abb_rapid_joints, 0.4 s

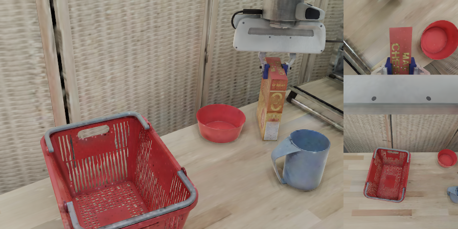R joints -1 20 -18 -121 13 129 55, 514 -156 146, -15 12 -98, 60 80 0, 28. Camera -75 512 558, 72 -47 -52, -54 -84 1
MoveAbsJ [-0.6,19.5,-17.9,-121.3,12.6,128.9,54.9], vmax, fine, tool0;
g_MoveTo 27.6;

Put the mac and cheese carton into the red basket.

MoveAbsJ [1.1,11.7,-18.1,-121.5,8.7,121.9,58.6], vmax, fine, tool0;
g_MoveTo 24.0;
